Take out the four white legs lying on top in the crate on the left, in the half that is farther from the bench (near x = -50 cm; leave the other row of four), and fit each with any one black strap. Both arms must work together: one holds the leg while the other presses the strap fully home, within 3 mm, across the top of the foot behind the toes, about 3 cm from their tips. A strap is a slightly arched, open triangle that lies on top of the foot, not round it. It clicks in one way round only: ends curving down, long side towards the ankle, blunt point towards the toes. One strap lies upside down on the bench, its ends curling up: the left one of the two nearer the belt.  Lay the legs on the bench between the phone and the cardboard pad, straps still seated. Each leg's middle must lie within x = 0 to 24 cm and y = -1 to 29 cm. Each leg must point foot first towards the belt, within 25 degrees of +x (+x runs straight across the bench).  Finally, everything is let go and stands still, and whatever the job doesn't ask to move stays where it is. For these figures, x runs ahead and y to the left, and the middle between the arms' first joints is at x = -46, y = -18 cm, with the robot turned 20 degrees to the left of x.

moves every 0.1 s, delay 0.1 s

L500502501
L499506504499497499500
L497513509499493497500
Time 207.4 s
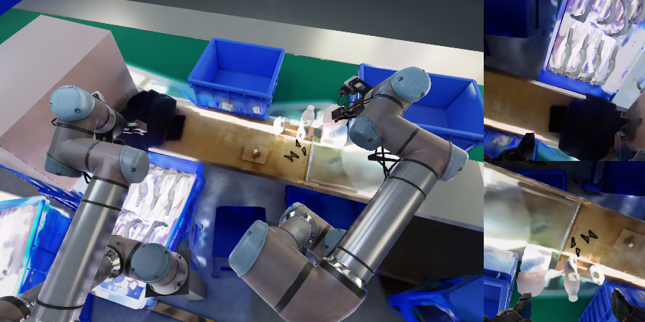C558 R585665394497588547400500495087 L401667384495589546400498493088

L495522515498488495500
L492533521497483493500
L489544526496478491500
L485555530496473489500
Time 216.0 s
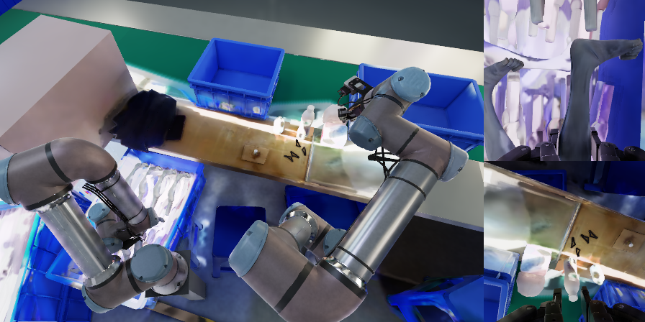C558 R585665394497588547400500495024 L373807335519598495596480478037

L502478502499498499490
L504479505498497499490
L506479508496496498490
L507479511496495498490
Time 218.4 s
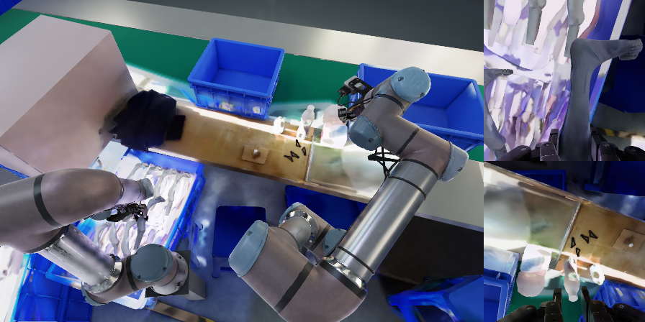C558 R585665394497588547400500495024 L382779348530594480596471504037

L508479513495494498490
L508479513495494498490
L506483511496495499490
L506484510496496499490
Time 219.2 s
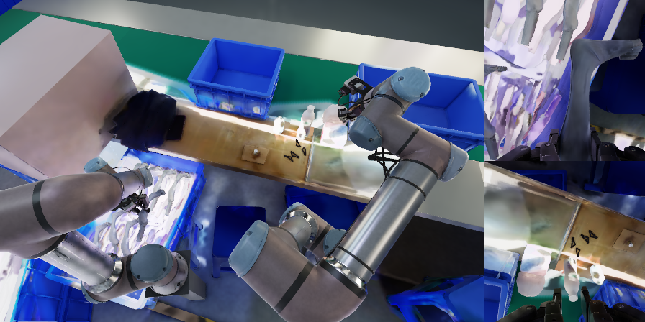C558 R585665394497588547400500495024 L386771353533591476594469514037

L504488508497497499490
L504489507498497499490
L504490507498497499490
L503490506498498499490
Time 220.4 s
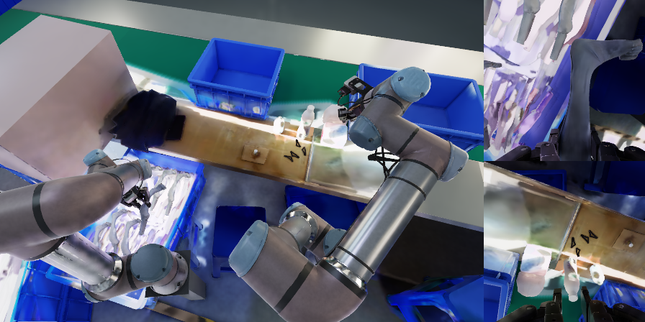C558 R585665394497588547400500495024 L388765357537589473593468521037

L501496503
L501496503499499499490
L501496503
L501496503
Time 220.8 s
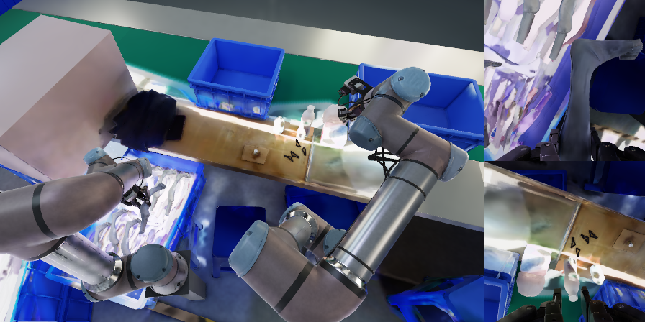C558 R585665394497588547400500495024 L389764357537589472592468522037

L501496502499498500490
L501496502
L501496502
L501496503
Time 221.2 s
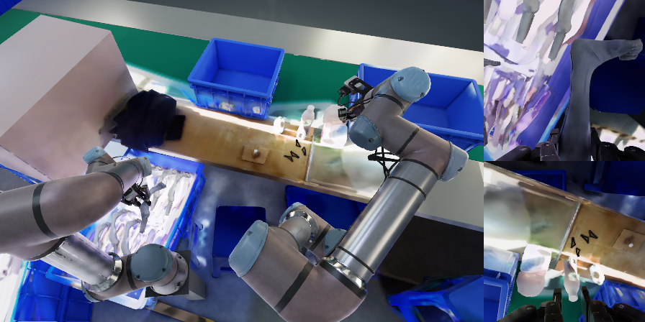C558 R585665394497588547400500495024 L389763358538588472592468523037

L501497502
L501498502
L501498501
L500499501
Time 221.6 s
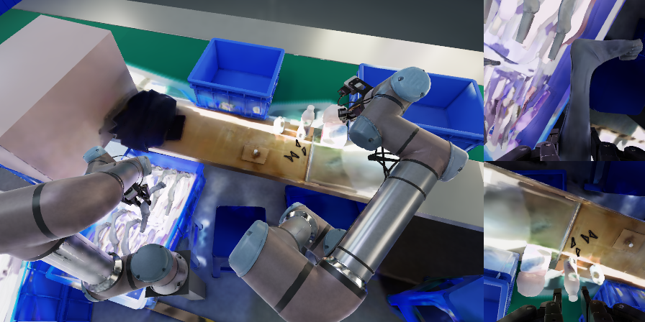C558 R585665394497588547400500495024 L389763358538588472592469524037

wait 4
L501498505499499499490
L505493517498497498490
L511484537496493496490
L520474559492489494490
L529463582489485493490
L540453601486481491490
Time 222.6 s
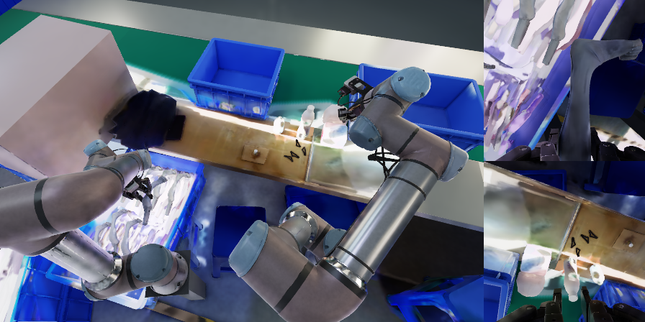C558 R585665394497588547400500495024 L392759366541587472590467529037

L551444615482478490490
L543455591485483492490
L551450596483481492490
L559445599480481492490
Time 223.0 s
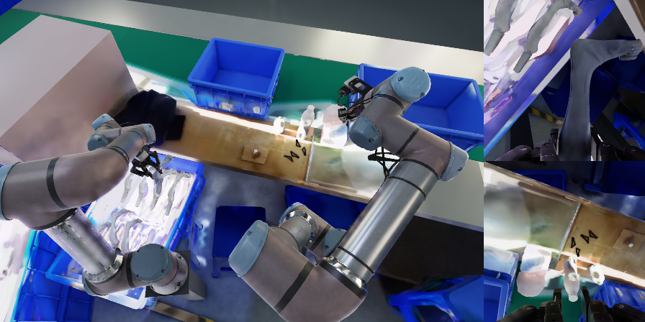C558 R585665394497588547400500495024 L402747390552580469581466547037

L548456578484485494490
L557450584481483494490
L564447584478483494490
L572443587476482494490
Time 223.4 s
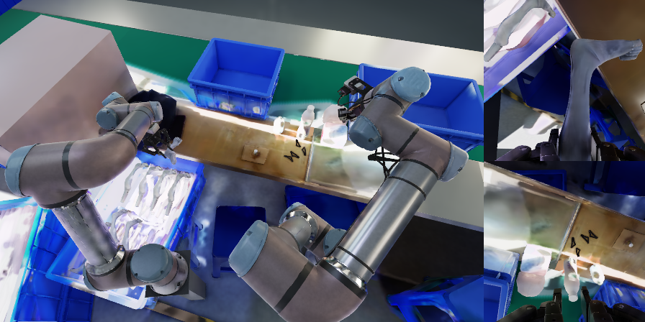C558 R585665394497588547400500495024 L416735411560572466572470563036

L575442584475482494490
L572446575476484494490
L562455561479487495490
L547467544484490497490
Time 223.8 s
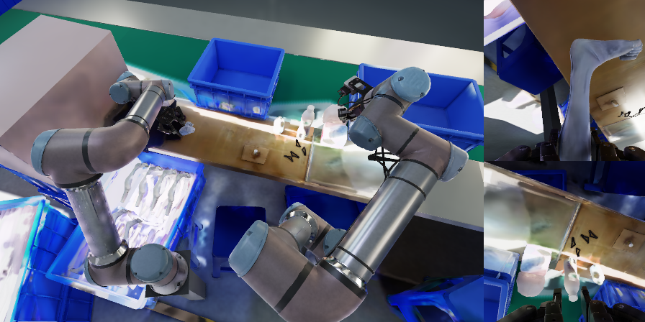C558 R585665394497588547400500495024 L433721430569562462560481578036

L531479528489494498490
L518489515493496499490
L510495508496498500490
L505499503
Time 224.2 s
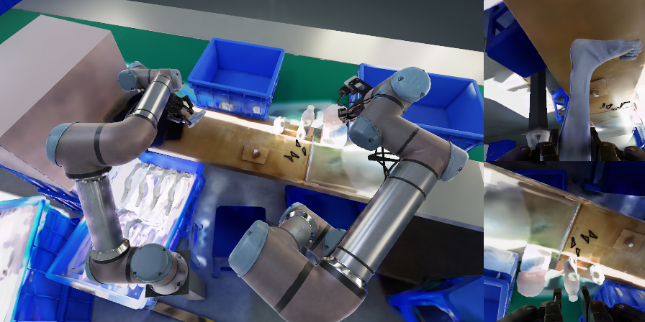C558 R585665394497588547400500495024 L442715438572557460555488583036

L502501502
L501502501
hold
hold
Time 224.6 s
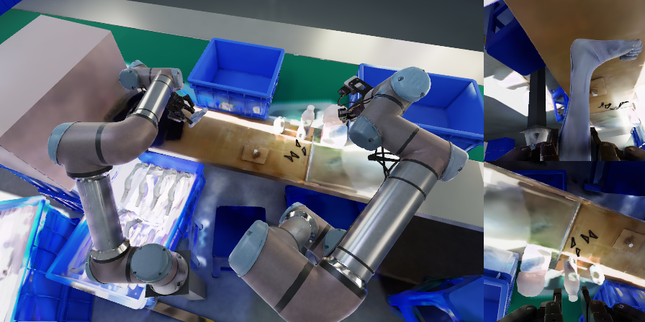C558 R585665394497588547400500495024 L443714439572556460554490584036

hold
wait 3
R501502502500501501500
R503506507500504503500
R506514514500508507500
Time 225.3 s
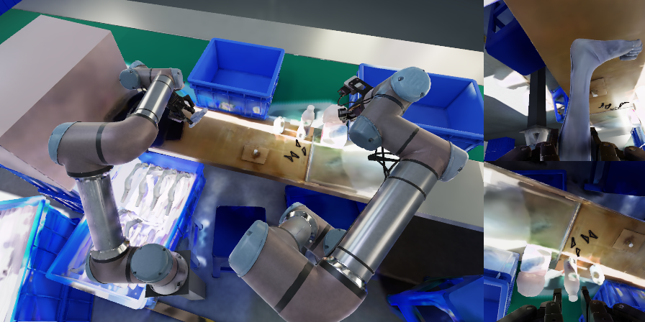C558 R585665394497588547400500495024 L443715439572556460554490584036

R509524523500513511500
R512534531500518515500
R514544538500523520500
R515553542499528523500
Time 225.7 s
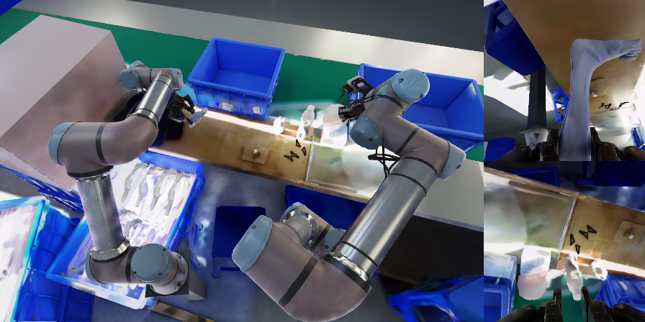C558 R587669399495587548400492504024 L443715439572556460554490584036

R514561545499531527500
R512568545498534529500
R509573543497536531500
R506576540496536533500
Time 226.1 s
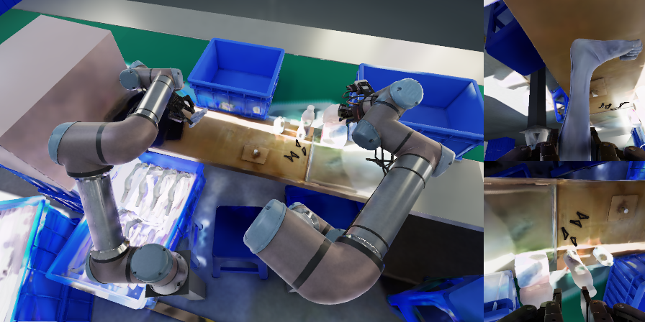C558 R591683409489586550408472528024 L443715439572556460554490584036

R502577535495536533500
R498576530494535533500
R496573525494534532500
R493567519493532530500
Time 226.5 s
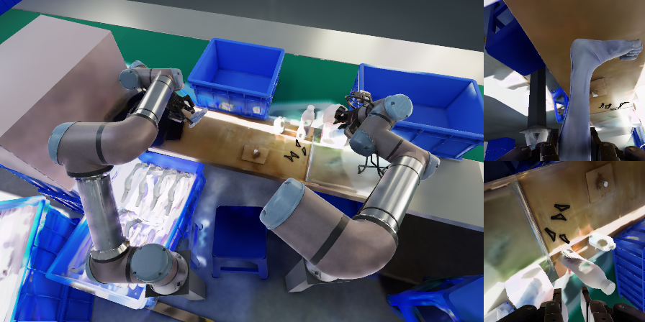C558 R593701418481583553432451554024 L443715439572556460554490583036

R491560515493529527500
R491552510494525524500
R491542507495520520500
R492531504496514515500
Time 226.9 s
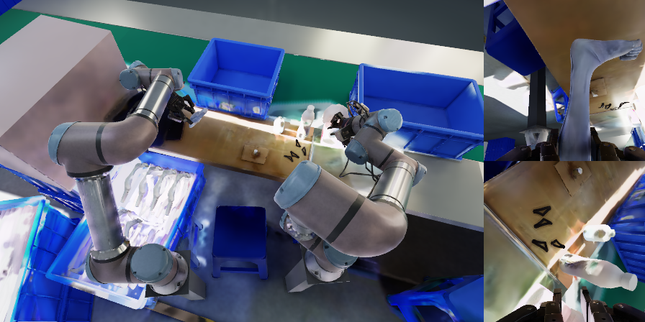C558 R591716422476580554460441570024 L443715439572556460554490583036

R495520502498509510500
R497512501498505506500
R499506501499503503500
R499503500
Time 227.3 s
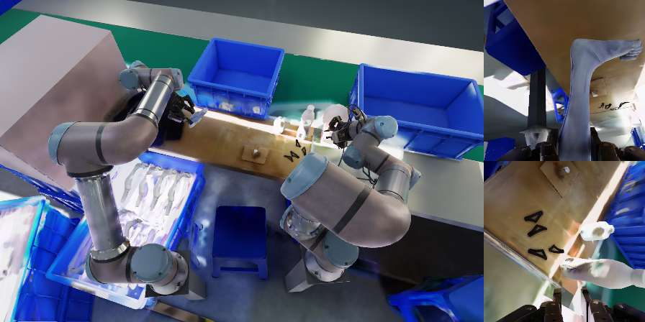C558 R590722423473579555473439574024 L443715439572556460554490583036

R500502500
hold
R499503500
R498508501499503503500
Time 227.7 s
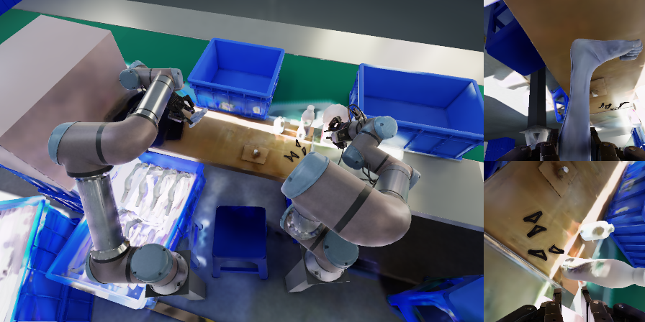C558 R590722423473579555474439575024 L443715439572556460554490583036

R496515501498507507500
R492523502497511512500
R488532501495516517500
R484540500493521521500
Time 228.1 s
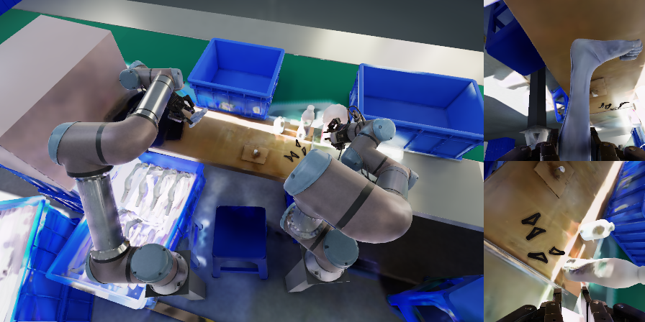C558 R589725424471578555481439577024 L443715439572556460554490584036

R480546498491524525500
R476550495490527529500
R471552492488529532500
R467551488487531534500
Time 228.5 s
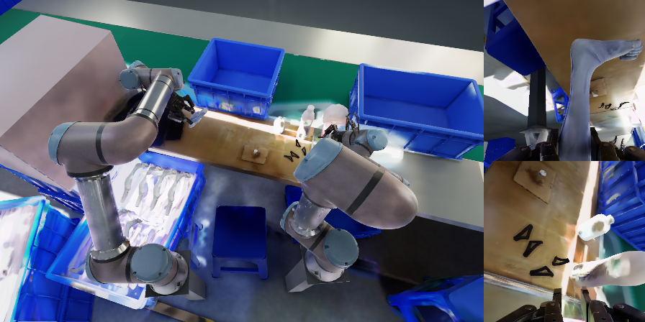C558 R584736424467575557508443581024 L443715439572556460554490584036

R464549484486531535500
R462545481485531535500
R460540479484530535500
R460534477484528534500
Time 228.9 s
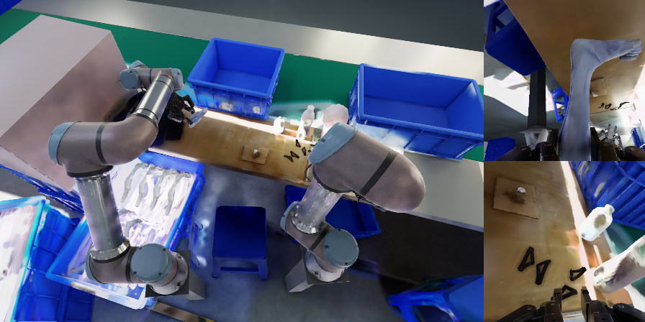C558 R576748420460571559544459580024 L443715439572556460554490584036

R462528477485526532500
R464522478486523529500
R468517480488520525500
R474512483490516520500
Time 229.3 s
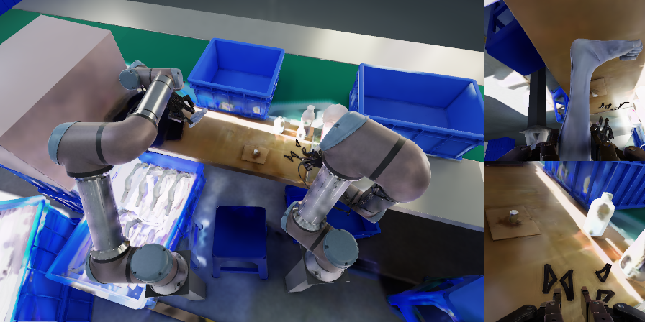C558 R566756415455566560569483570024 L443715439572556460554490584036

R481508487492511515500
R488504492495507509500
R493502496497504505500
R496501498499502503500
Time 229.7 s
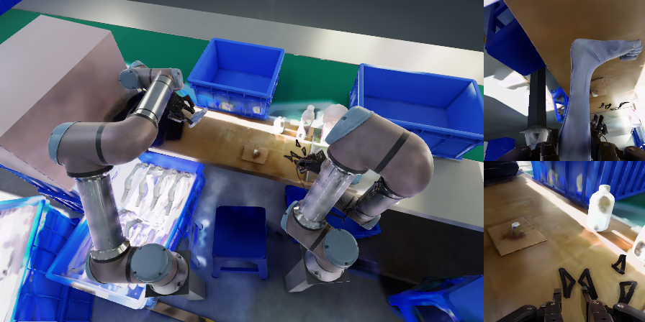C558 R561758412452563561578498563024 L443715439572556460554490584036

R498500499
hold
hold
hold
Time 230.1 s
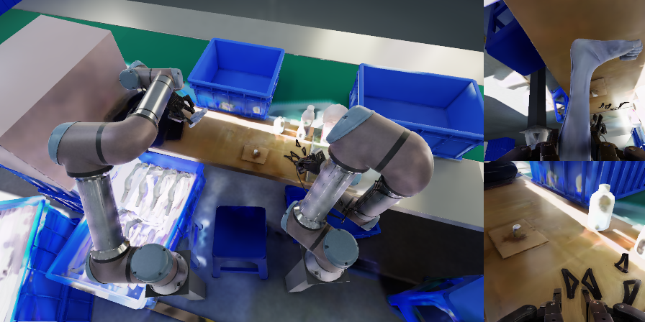C558 R560758412452563561579500562024 L443715439572556460554490584036

hold
R500501501
R499501502
R499502502
R498502503
R498502503
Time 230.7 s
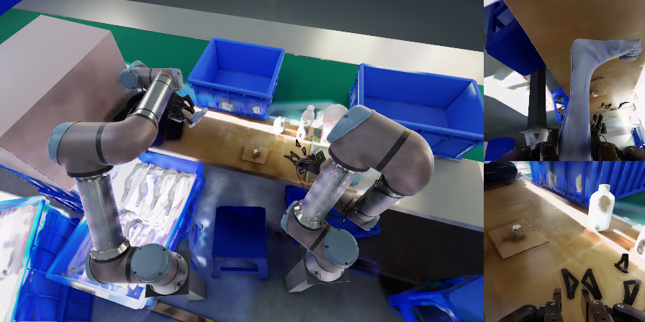C558 R560758412451563561579500562024 L443715439572556460554490584036

R498502503
R498502503
R498502503
R498502504
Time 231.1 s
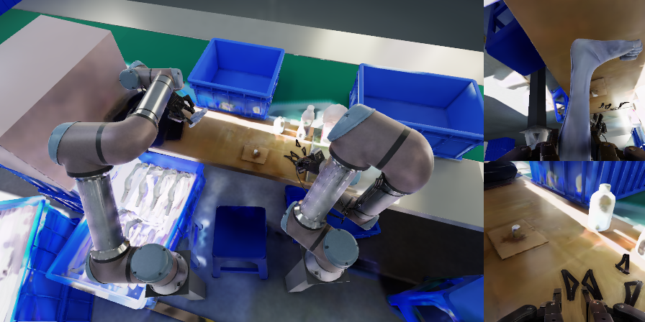C558 R560759413451562561579500562024 L443715439572556460554490584036

R498502504
R498502504
R498502503
R498502503
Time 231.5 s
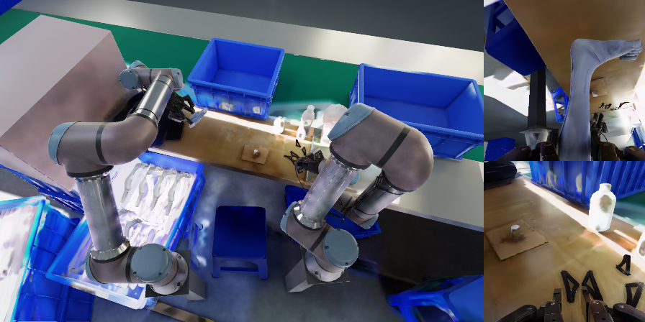C558 R559759413451563561579500562024 L443715439572556460554490584036

R498502502
R498502503
R498502503
R498502503
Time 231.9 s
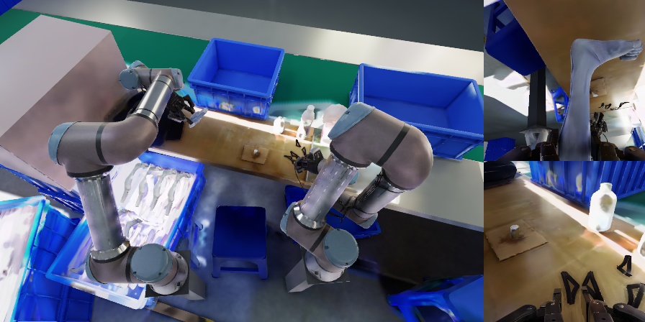C558 R559760414451563561579500562024 L443715439572556460554490584036

R498502503
R498502503
R498502503
R498502503
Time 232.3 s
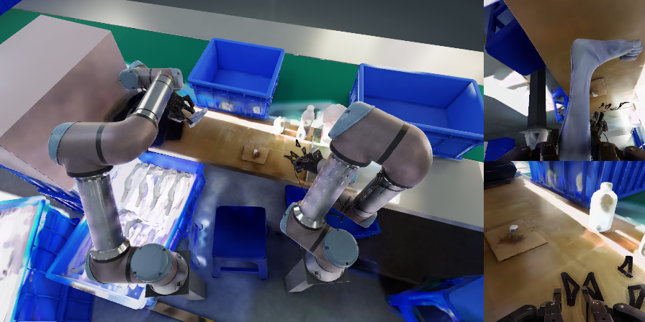C558 R558760415451563561579500562024 L443715439572556460554490584036

R498502503
R498502503
R498501503
R498501503
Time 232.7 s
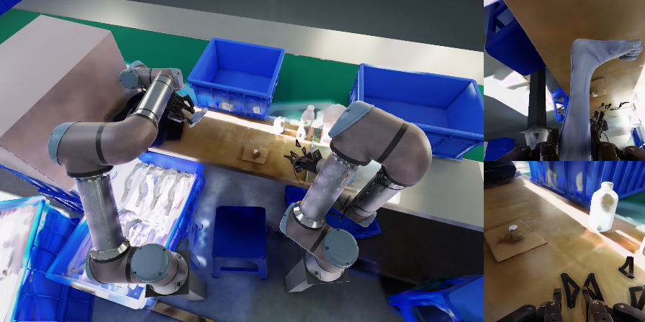C558 R558760415451563561579500562024 L443715439572556460554490584036

R498501503
R498502503
R498502503
R498502503
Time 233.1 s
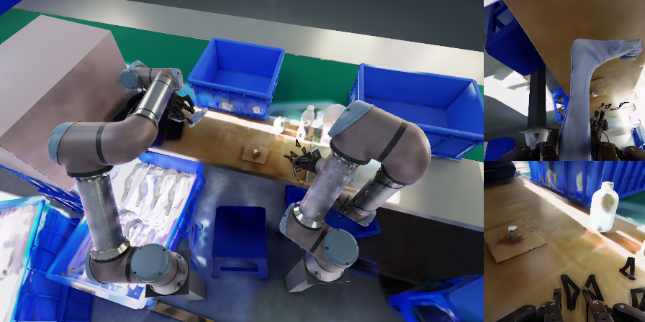C558 R557761416451563561579500562024 L443715439572556460554490584036

R498502503
R498502503
R498502503
R498502503
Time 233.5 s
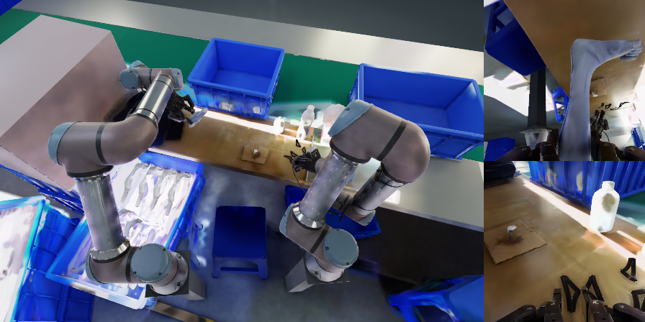C558 R557761417451563561579500562024 L443715439572556460554490584036

R498502503
R498502504
R498502503
R498502503
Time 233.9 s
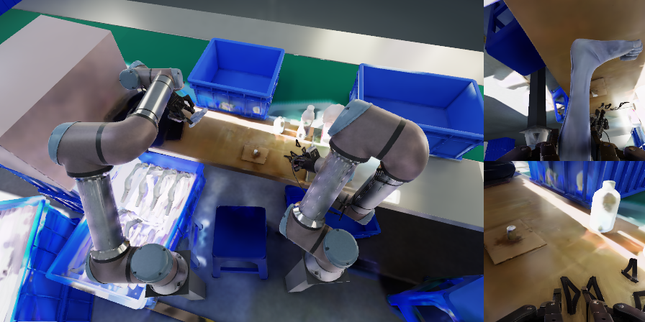C558 R556762417451563561579500562024 L443715439572556460554490584036

R499503502
R499503502
R499503502
R499504502
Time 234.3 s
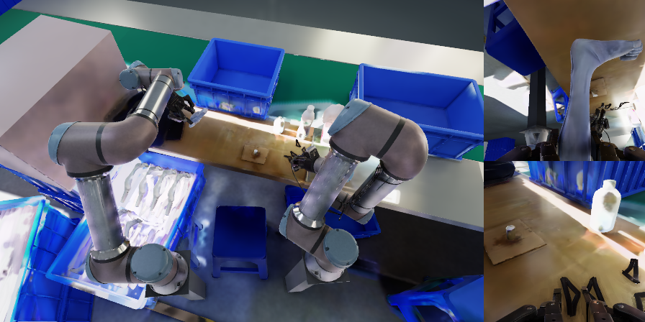C558 R556762418451563561579500562024 L443715439572556460554490584036

R499504502
R499504501
R499504501
R499504501
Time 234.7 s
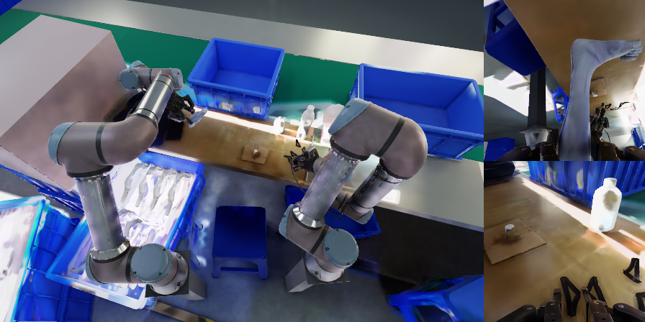C558 R556763418451563561579500562024 L443715439572556460554490584036

R499504502
R499504502
R500504501
R500504501
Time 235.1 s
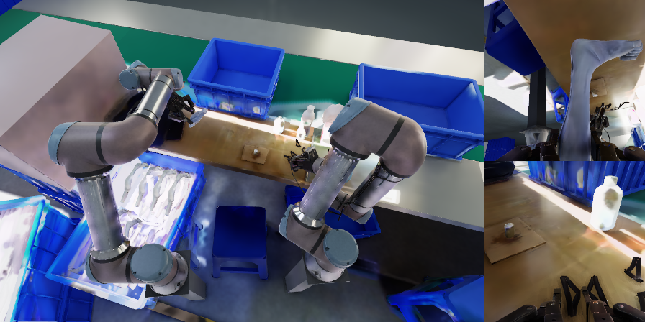C558 R555764418451563561579500562024 L443715439572556460554490584036

R500504500
R500504500
R500500500
hold
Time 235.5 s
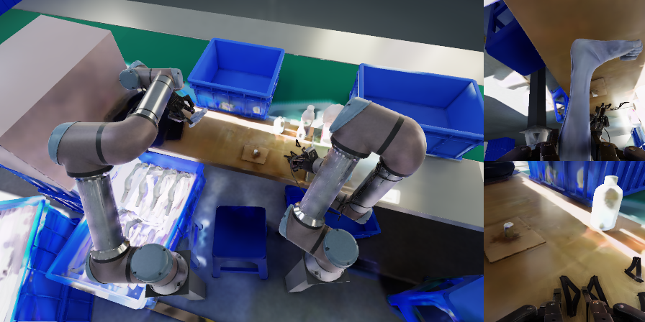C558 R555764419452562562578500562024 L443715439572556460554490584036

R500499500
R500498499
R500497500
R500496500
